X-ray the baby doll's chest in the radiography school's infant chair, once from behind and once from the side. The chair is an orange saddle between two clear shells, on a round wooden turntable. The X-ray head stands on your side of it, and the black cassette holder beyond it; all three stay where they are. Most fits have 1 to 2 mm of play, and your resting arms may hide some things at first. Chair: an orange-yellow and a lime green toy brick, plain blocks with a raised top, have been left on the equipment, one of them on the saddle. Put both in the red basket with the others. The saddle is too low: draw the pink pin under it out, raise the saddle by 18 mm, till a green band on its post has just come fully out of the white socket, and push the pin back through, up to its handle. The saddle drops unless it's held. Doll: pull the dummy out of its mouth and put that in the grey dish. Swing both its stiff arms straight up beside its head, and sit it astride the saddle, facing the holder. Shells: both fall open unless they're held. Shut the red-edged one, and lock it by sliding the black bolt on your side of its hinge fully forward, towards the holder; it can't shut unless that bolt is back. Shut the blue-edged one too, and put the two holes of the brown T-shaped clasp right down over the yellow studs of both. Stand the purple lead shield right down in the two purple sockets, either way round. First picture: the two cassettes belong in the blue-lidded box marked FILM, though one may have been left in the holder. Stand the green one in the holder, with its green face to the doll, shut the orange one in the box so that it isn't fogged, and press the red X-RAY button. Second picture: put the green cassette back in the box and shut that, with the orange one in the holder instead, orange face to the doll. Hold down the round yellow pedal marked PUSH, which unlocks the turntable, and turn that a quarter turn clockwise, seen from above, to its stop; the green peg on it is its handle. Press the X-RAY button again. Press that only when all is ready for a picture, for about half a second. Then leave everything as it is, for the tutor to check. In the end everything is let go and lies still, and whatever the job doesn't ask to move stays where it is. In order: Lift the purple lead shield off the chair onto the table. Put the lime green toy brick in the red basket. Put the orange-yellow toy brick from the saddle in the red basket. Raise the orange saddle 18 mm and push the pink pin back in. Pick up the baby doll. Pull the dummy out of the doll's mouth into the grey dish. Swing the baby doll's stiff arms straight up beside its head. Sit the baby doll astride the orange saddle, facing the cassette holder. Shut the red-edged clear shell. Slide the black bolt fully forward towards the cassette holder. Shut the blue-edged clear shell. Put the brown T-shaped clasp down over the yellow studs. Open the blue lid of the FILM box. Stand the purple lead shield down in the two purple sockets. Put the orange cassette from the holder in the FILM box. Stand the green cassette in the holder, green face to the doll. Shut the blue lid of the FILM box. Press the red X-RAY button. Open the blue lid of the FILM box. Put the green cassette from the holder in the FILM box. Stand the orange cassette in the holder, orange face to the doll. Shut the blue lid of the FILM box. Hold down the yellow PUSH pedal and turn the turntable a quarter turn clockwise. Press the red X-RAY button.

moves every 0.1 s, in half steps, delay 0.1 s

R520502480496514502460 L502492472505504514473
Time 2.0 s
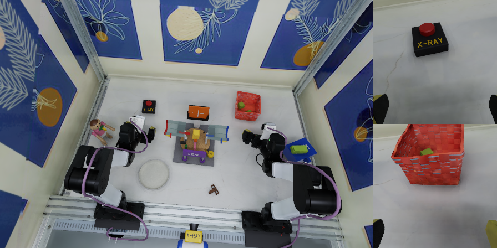C559 R586717375496542591599514498093 L448719383515546588598507479093

R543506458490526505460 L503484442510510525473
R543506456490528505470 L499478444510510525486
R545478460491536507490 L505462443519512533500
R543462466489542509495 L509466441521512538500
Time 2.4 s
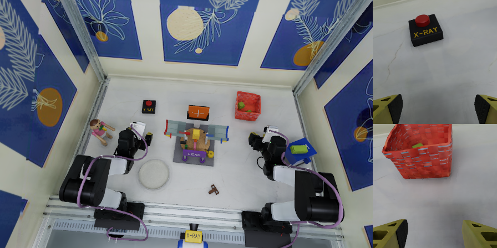C559 R589717371500545590599515492049 L448720375516547587596513476067

R536464473489536507500 L507482443515508535500
R538456477487540507500 L505478443515508537500
R538454477483546509500 L505470441518506543500
R542446468483552509500 L514462431520508549500
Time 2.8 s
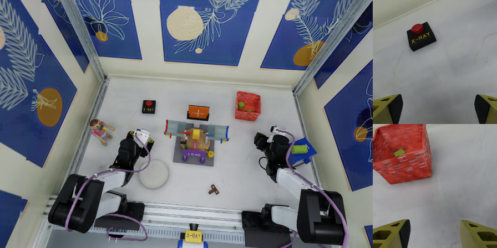C559 R595712367515550585595517473044 L451715365516540590590531470067

R545442464483556509500 L516462430520508551500
R549454458479558510500 L515470435517504555500
R548464452477560510500 L515484435513500557500
R546470450477560510500 L519498436511496559500
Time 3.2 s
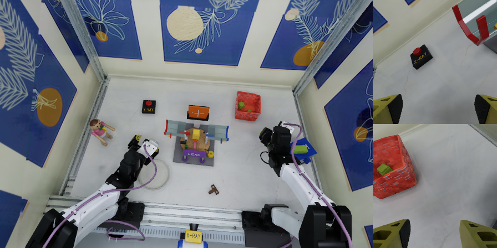C559 R599703365530556578586520453044 L458706355520530593580550467067

R546472448479560508500 L519504440513492559500
R546480448479558508500 L522496452519488557500
R546488448476558506500 L525484462524484550500
R538494453480546504500 L514474479523482538500
